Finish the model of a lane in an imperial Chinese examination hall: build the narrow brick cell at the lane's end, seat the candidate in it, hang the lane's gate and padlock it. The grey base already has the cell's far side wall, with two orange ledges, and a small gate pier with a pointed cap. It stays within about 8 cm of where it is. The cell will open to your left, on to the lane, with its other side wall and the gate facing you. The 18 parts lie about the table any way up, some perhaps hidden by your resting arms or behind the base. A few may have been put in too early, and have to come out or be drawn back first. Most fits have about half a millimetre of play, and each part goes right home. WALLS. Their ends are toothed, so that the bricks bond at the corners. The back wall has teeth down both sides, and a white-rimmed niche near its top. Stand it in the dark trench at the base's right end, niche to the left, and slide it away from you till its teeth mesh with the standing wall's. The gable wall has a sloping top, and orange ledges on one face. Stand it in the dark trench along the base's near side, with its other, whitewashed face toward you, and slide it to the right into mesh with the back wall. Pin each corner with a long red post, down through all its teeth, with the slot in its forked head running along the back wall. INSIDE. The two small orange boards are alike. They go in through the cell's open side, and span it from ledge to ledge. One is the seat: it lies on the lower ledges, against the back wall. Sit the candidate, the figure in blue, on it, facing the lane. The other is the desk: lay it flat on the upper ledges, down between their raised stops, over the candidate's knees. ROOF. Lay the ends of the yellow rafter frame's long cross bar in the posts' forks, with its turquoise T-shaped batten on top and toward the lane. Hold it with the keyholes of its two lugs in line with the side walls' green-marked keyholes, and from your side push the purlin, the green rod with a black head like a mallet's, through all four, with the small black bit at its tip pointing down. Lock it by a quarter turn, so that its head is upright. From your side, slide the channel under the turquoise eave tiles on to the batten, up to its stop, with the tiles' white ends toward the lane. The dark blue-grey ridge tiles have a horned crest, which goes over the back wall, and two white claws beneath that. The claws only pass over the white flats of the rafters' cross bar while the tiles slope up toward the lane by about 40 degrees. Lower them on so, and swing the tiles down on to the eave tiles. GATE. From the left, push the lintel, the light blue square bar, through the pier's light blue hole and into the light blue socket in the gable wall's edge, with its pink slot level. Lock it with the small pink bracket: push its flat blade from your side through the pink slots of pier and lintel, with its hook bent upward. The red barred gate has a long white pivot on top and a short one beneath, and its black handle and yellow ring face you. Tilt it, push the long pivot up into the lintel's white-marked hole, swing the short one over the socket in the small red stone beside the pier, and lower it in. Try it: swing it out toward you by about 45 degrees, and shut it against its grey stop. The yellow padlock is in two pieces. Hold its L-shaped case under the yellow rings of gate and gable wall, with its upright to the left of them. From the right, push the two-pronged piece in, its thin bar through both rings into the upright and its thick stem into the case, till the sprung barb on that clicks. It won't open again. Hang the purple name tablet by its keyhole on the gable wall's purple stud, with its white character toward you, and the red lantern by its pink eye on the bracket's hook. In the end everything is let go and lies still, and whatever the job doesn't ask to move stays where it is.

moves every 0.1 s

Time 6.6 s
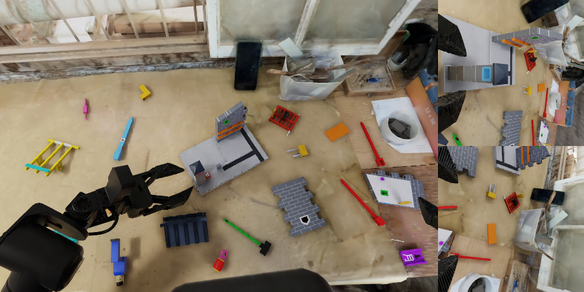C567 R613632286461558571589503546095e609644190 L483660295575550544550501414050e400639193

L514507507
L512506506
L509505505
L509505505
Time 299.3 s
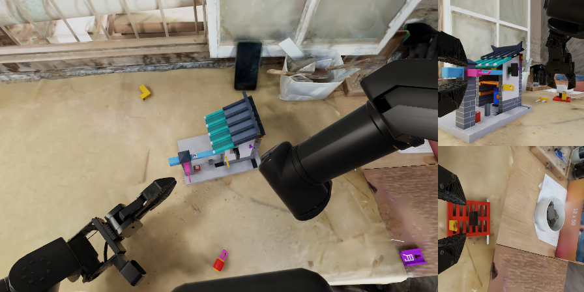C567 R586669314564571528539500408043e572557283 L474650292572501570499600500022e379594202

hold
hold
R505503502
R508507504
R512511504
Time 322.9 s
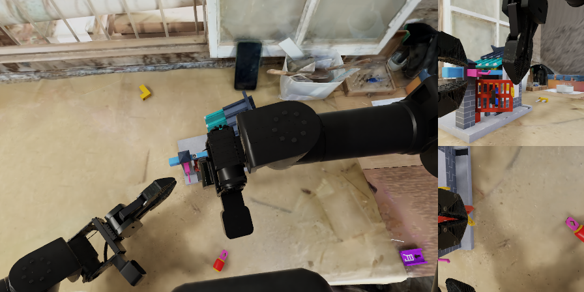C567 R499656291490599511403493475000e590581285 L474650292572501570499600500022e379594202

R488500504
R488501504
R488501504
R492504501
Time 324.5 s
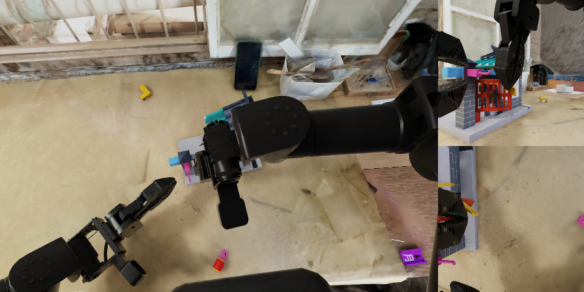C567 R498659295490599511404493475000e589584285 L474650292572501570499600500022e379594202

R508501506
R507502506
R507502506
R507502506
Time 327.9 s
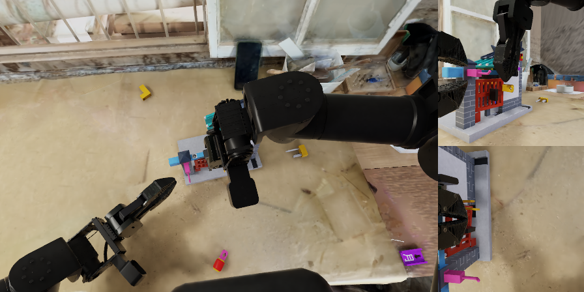C567 R502656303490599510403493475000e591583284 L474650292572501570499600500022e379594202

R497500496501500496500
R498501496502500495500
R500502495503500495500
R500501496502500497500
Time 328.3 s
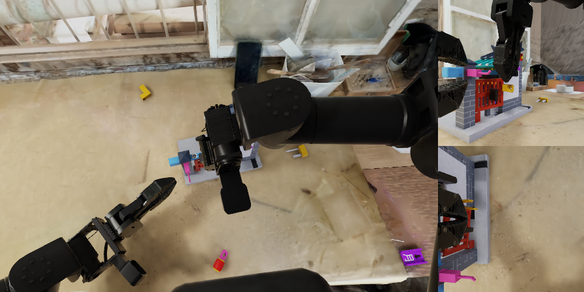C567 R502656301496599513403500476000e588582285 L474650292572501570499600500022e379594202

R499501497
hold
hold
R500504499
R500507499
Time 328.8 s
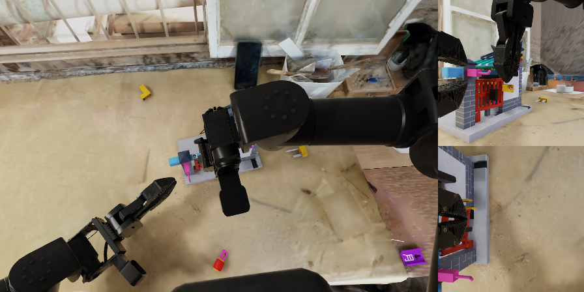C567 R502657301497599514403501475000e587582285 L474650292572501570499600500022e379594202

R499510499
R499510499
R501507499
R502503501
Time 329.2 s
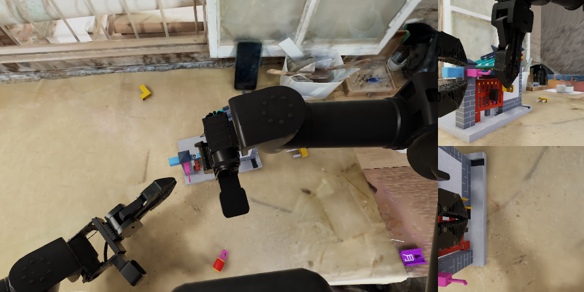C567 R502659301497599514403501475000e587583286 L474650292572501570499600500022e379594202

R503501502
R503501502
R503501502
R503501502
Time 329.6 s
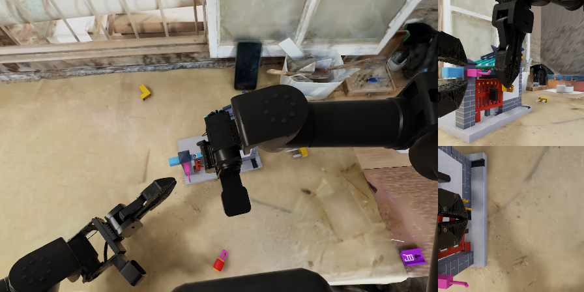C567 R502659301497599514403500475000e588583285 L474650292572501570499600500022e379594202

R503501503
R503502503
R503502503
R503501502
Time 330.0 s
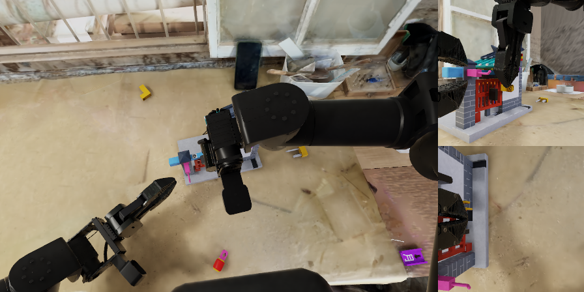C567 R503659302497599514403500475000e588583285 L474650292572501570499600500022e379594202

R503501502
R503502503
R504502503
R504502502
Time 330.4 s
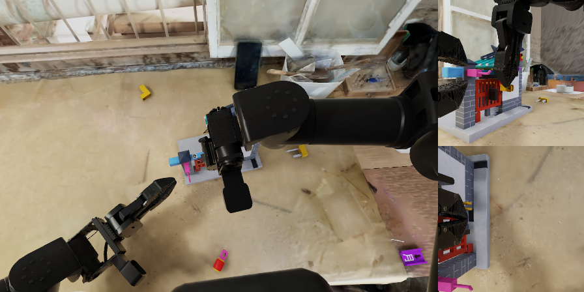C567 R503659303496599514403500475000e588583285 L474650292572501570499600500022e379594202

R502502501
R501502501
R501502500
R500502500
R499502500
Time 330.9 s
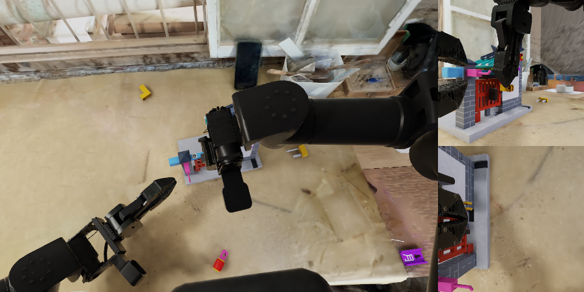C567 R503659303497599514403500475000e588583285 L474650292572501570499600500022e379594202

R498501499
R498497499
R498493498
R498491499
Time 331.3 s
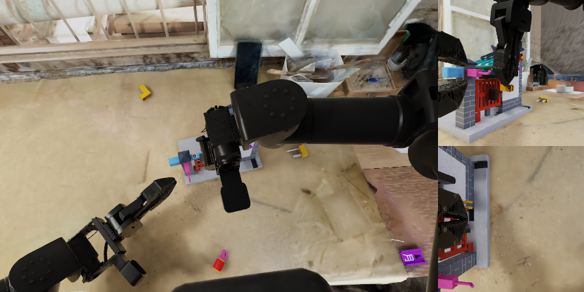C567 R502658303497599513403501475000e587582285 L474650292572501570499600500022e379594202

R498491499
R498495499
R499498499
hold
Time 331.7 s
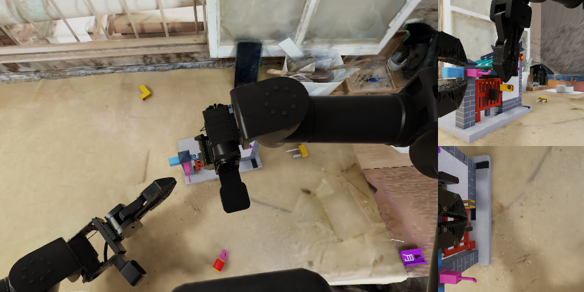C567 R502656302497599514403500475000e587582285 L474650292572501570499600500022e379594202

hold
hold
hold
R501494498501497501500 L496497501499498502530
R502489495502495502500 L492495501497496505530
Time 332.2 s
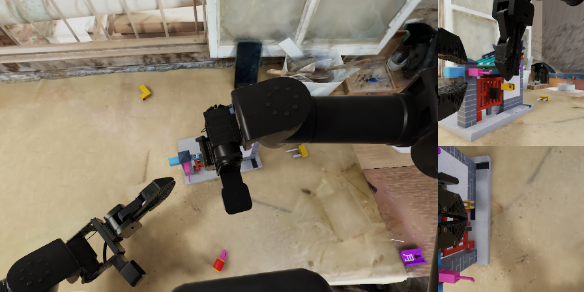C567 R502655301496599514404500473000e589581285 L473650292570504571497600498035e379592201

R504475490505490505500 L485491512492494511523
R507464486507486507500 L480487523488493515510
R513449499510489510500 L482486534487495517500
R517441513511492512500 L486490540486498517500
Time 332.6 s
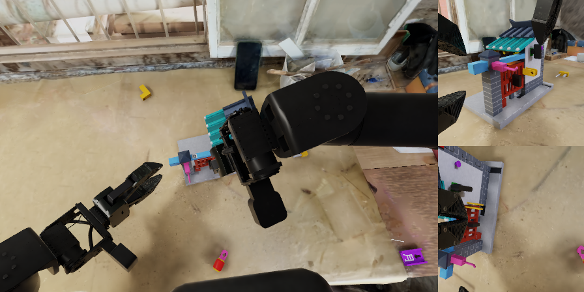C567 R506640299482596522410493457000e600576280 L465650301560534572476594475052e379585197

R523442517512492512500e544497474 L489492545486501516500
R527448514512490511500e541503473 L491494547487502516500
R520459504508490509500 L492496550488502517500
R513465498506490506500 L493497551488503517500
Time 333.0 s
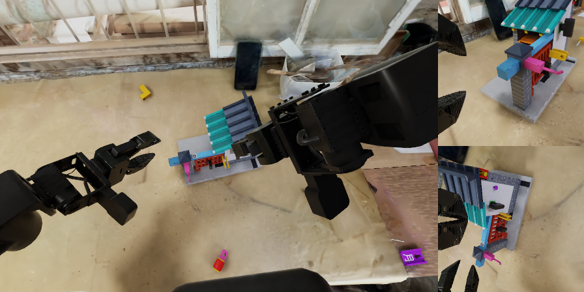C567 R514620302466589530419488443000e613575271 L460652318549565559453576455052e380593211

R506475496504492504500 L491498557489502519500
R504483499503496503500 L489499562491501522500
R502493499 L487499567496499527500
R500497500 L484499570500497531500e544518572
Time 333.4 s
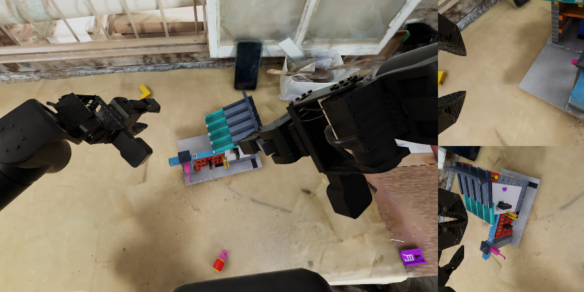C567 R515615301461587532422488438000e616573268 L452654342520585550430548447052e390603239

L485507565505494533500e547515562
L486513559508491533500
L488526544507491532500
L490532535506492530500
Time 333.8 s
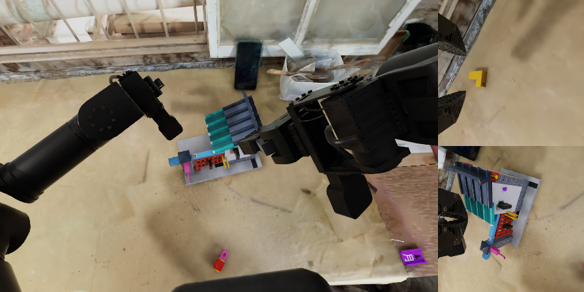C567 R515615301461586532423488438000e616573268 L445661364473577557422517440052e408608259

L492534521504493524500
L495531513503494519500
L496523506502496512500
L498517502501498508500
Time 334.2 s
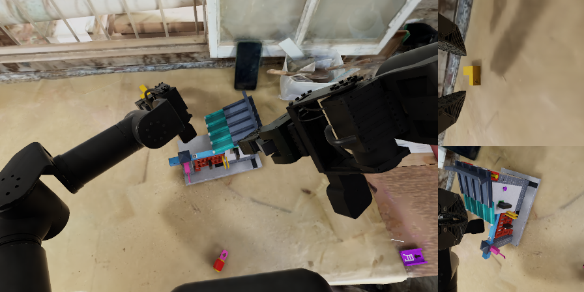C567 R515615301461586531423488438000e616573269 L442671370451565558424501435052e420613266

L498507501501498504500
L501504499
hold
hold
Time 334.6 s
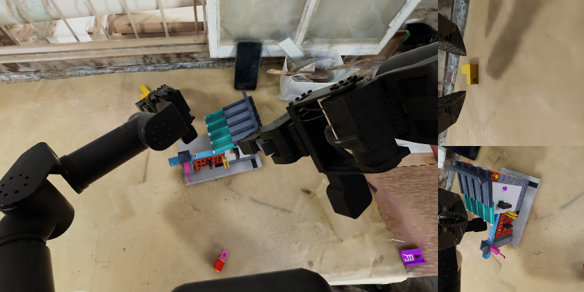C567 R515615301461586531423488438000e616573269 L442672370449564558425500434052e422614266

hold
L499500500499499498513
L498500501498498495513
L493498503496496488511
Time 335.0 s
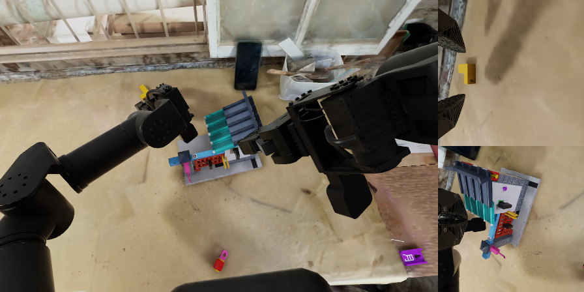C567 R515615301461586531423488438000e616573269 L442673369452569555426502433062e421614266

L488497504494493482505
L482492506494489474500
L483492506494486469500
L481490506497483468500
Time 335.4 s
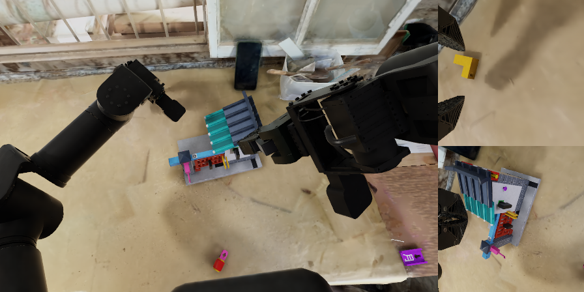C567 R515615301461586531423488438000e616573269 L437672370475588542443521421065e417611265

L484491504498482468500
L487494501499479469500
L489494500501477471500
L494497498502476472500
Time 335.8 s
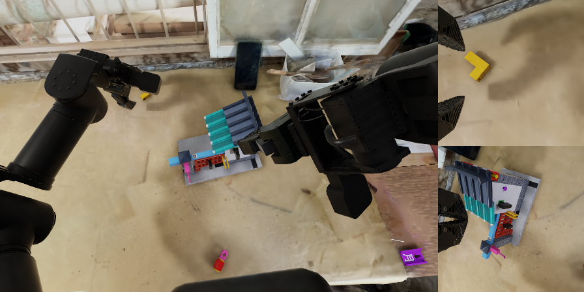C567 R515615301461586531423488438000e616573269 L433669371504592539483539410065e412613261

L494498497501475472500
L495500497500475473500
L494500499499474473500
L495502500497475473500
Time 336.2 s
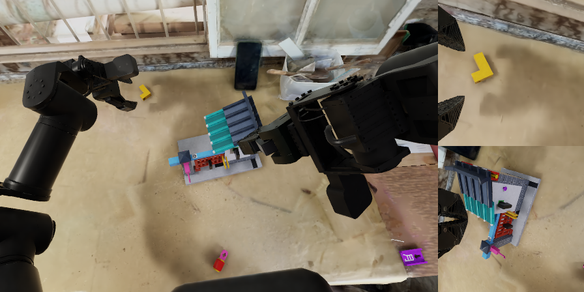C567 R515615301461586531423488438000e616573269 L430669370524587544532536412065e410618257

L495502502495475473500
L496503503494478475500
L496503503494480478500
L496503503495484482500
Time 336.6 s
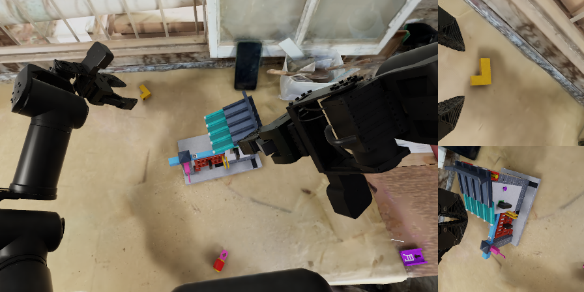C567 R515615301461586531423488438000e616573269 L429671370538580547565512425065e413621257

L498502503496487485500
L499501503497491490500
L500501502498495494500
L500499502499498497500
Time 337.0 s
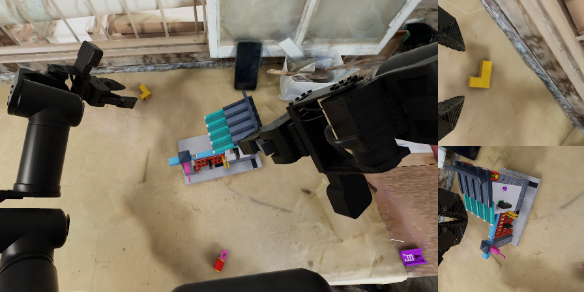C567 R515615301461586531423488438000e616573269 L428672371543577548574501432065e415622258

L500498502
L501497502
L501498501
L501498501
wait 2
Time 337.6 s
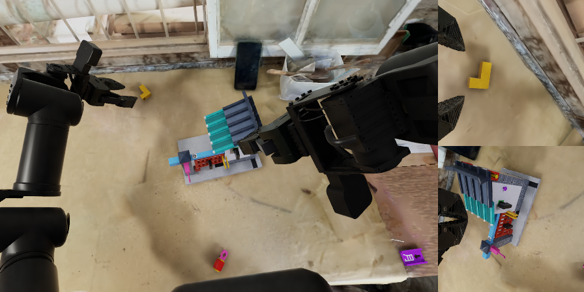C567 R515615301461586531423488438000e616573269 L428672371543577548574500433065e415621259

L501499500501501503488
L502499500501503506488
L503500499501507514490
L504499499502510519495
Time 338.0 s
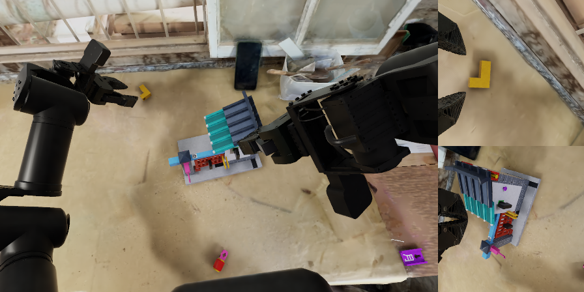C567 R515615301461586531423488438000e616573269 L429671371536581547569511428054e415621259

L510496499503515525500
L511497497503518529500
L515497496506522529500
L515498493508524528500
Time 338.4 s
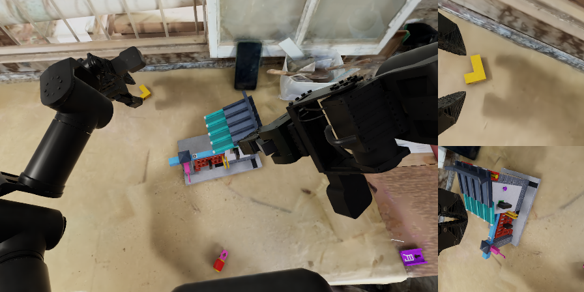C567 R515615301461586531423488438000e616573269 L434669371514587546538538416053e413619259

L512501489509525527500
L513502488510527525500
L508503489507525527500
L505504490504522530500
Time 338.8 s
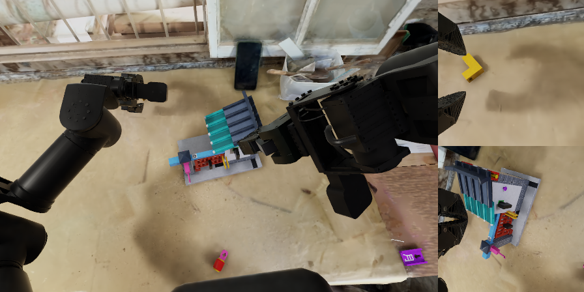C567 R515615301461586531423488438000e616573269 L438668368498584554488554416053e407618255

L506501495500519532500
L503500498497517533500
L505499502496516533500
L504500502495515534500
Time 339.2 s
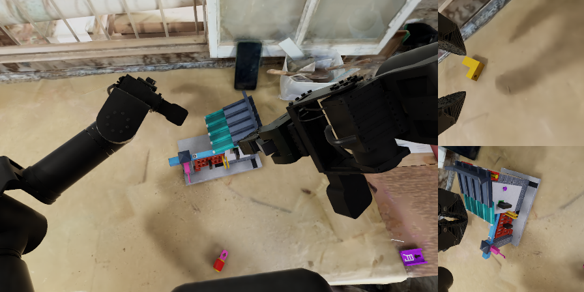C567 R515615301461586531423488438000e616573269 L440668367472580554447534422053e411613260

L505503503495514531500
L505504504496514527500
L503506503498511522500
L503508502499508518500
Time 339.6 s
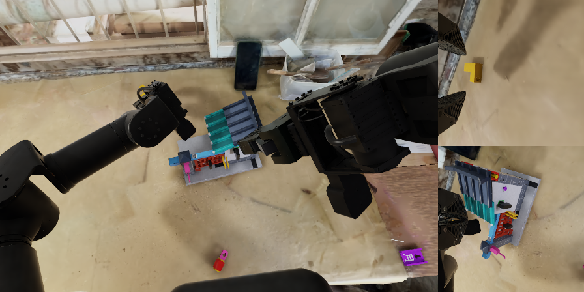C567 R515615301461586531423488438000e616573269 L442670368455569557427508432053e417610265

L502508501499506512500
L501506501500504508500
L499502502500501504500
hold
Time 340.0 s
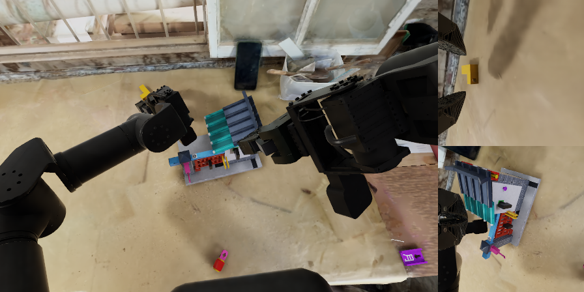C567 R515615301461586531423488438000e616573269 L443671369451565559423500436053e420611267

hold
hold
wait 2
L496504503
L493507506
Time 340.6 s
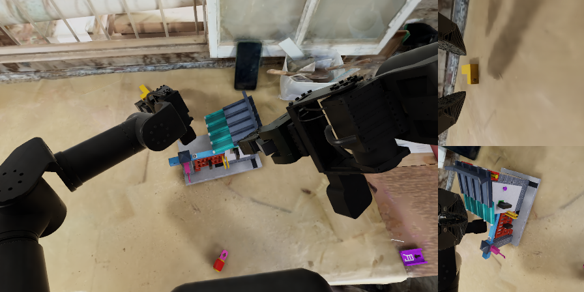C567 R515615301461586531423488438000e616573269 L442672370451564559423500436053e420611267

L491511508501499500500
L491513509
L492513507
L493510506
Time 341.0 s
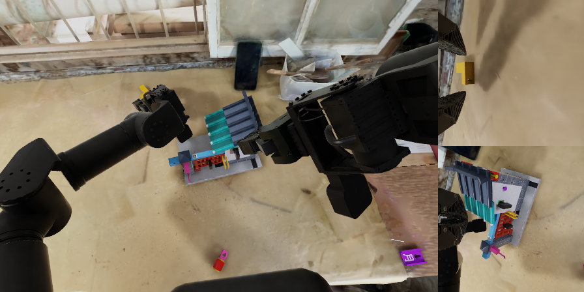C567 R515615301461586531423488438000e616573269 L438676373450564559424500435053e422612267

L496508505
L497507503
L499504501499500499467
L500503500499500500467
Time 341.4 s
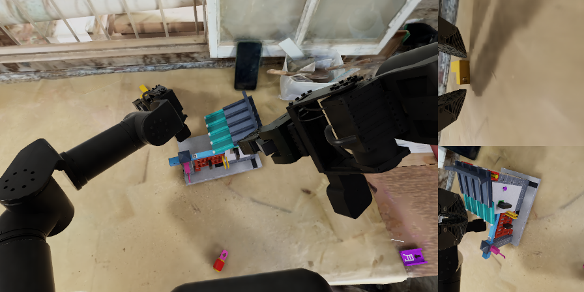C567 R515615301461586531423488438000e616573269 L437678374450564558424500435041e423612268

L500501501500500500474
L501500501500500500486
L501500500500500500486
L501500500500500500486
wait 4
R497500503498501502526 L500494500
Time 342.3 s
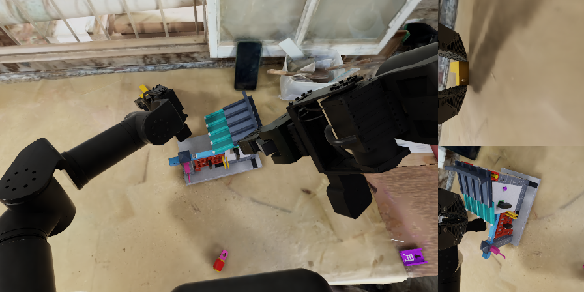C567 R515615301460586531423487438002e616573269 L437678374450564558424500435035e423612268

R494500506496501505526 L500489500
R487501515491503510522 L499480501500501499490
R482501523487505514509 L498474500499501498490
R475499533482510519500 L500464494495504495490
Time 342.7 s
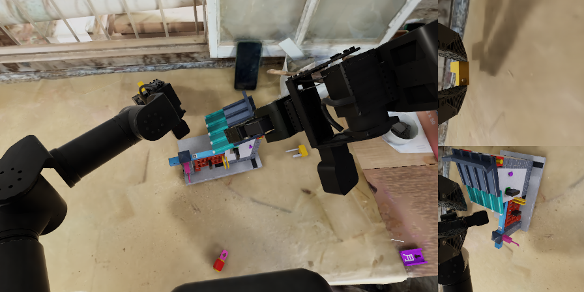C567 R508614308448582521424466445025e614577271 L438671373453568556423499437035e419608267

R470496539478513522500 L504456488492507492490
R470497540476515523500 L510446480493511490490
R471499537476517522500e487531511 L518443471494515489490
R476505532475517521500e489535508 L524445465496518490490
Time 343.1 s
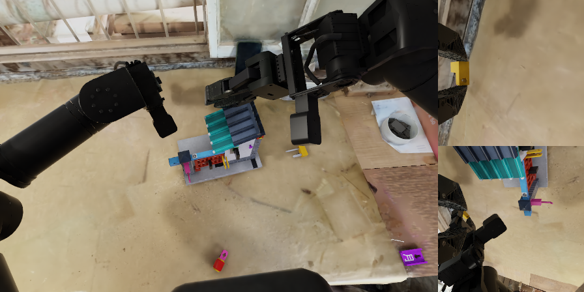C567 R496611323426567510433429479026e610586275 L444653362473580554413504451035e407598261

R477508527473515522500 L526447463497519490490
R481511524472514521500 L529451461499520490490
R482511520472512520500 L528451462501520490490
R485510514474509518500 L528453459502520491490
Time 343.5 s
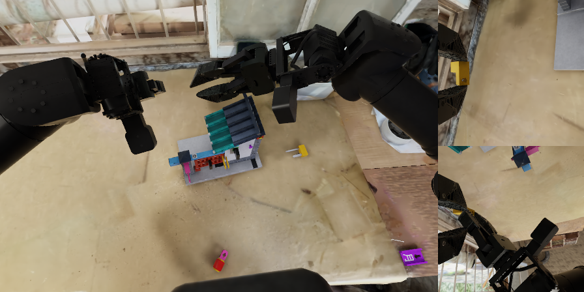C567 R487612331410544503457412521026e606597276 L457635345501583555404516478035e396590252

R487509510476507517500 L526452459504519491490
R489507506481505513500e491526499 L523455462505518492490
R491507503485503510500e491523499 L518459466505516494490
R493504500490502507500 L513466474504513495490
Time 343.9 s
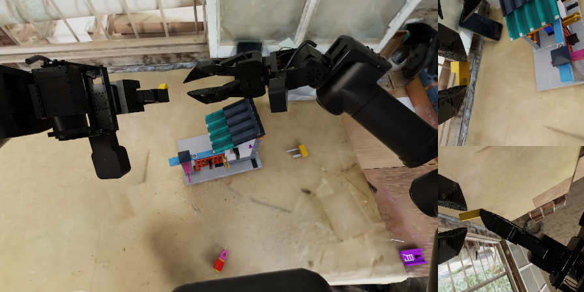C567 R483614333404528500475415545026e603606276 L466619330524579556404527504035e389586243

R495504501493501504500 L510471479504511496490
R497501500496500502500 L506480487503507498490
L503487492502504499490e499501498
L502494496
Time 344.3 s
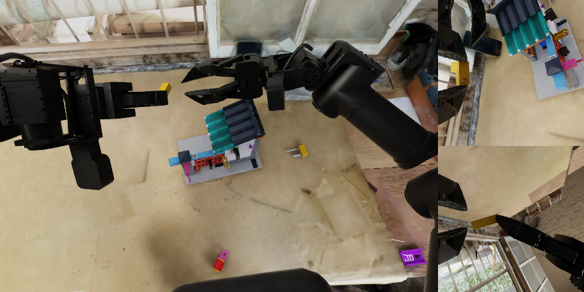C567 R482614333403525499477416549026e602607276 L469612325531576556405529513035e388585240

L501498498
hold
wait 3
R505501499502500498500 L502498500497498498490
R510501499504499496500 L505497499495496497490
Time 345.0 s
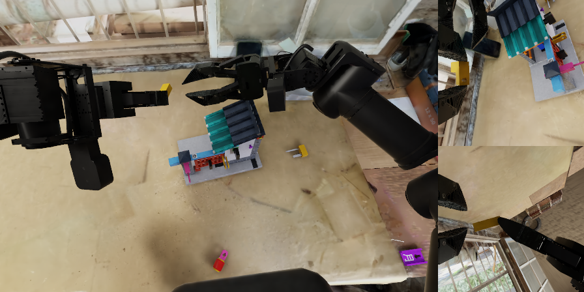C567 R483615333404527499476416548026e603606275 L469611325532577555406531511035e388585241

R524501498510497489500 L511492499490491493490
R534500498515496484500 L516490497485488490490
R550497498521498478500 L521487496480483487490
R561498496524498473500 L525486493477480485490
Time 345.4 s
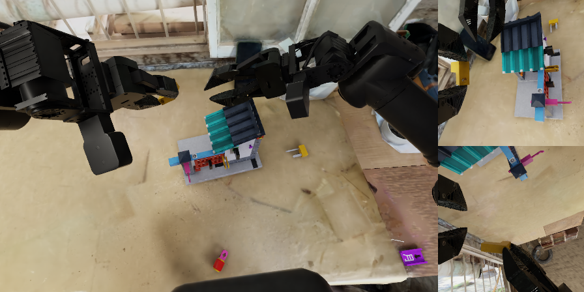C567 R498617332414552503451417527026e611599272 L476607323535584541413546482035e392584247

R569496496523500472500e533478477 L527488489476479483490
R570495496522502473500e532484473 L526491486475478483490
R564496496519503478500 L525496481475478483490
R560498496516503481500 L524498477476479483490
